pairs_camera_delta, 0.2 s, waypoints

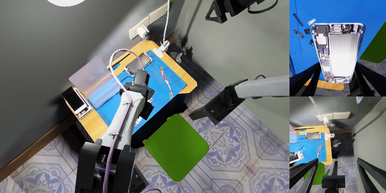R 253 -294 479, -29 -13 95, 80 -58 17, 90. L -31 58 666, -1 29 96, 86 50 -14, 75. Camera 707, 0 -27 -96

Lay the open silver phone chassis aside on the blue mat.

L: position x=-22 y=+5 z=-18 rotation rx=+0.6 ry=-4.0 rz=-15.1 grip=-10
